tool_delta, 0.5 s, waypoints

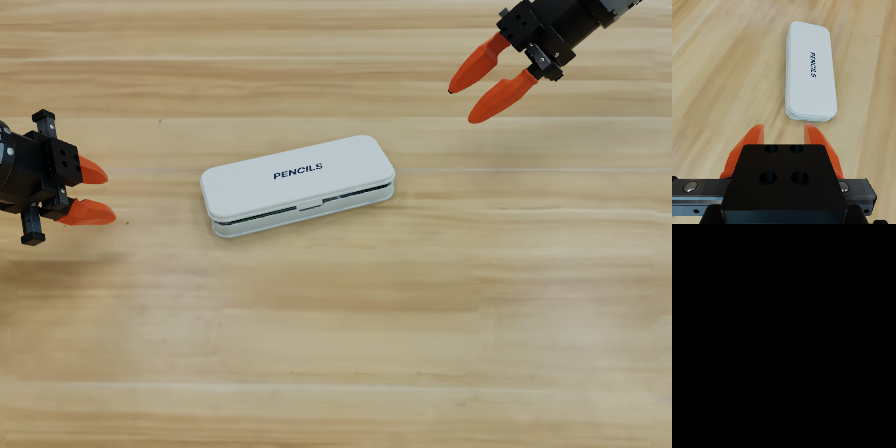R 119 356 510, -70 70 -13, -33 -16 93, 35. L -228 404 433, 36 79 50, -27 -43 86, 33. Camera 488, -2 72 70, 100 2 0

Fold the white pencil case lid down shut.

R500500500500500500501 L502500497500500500503
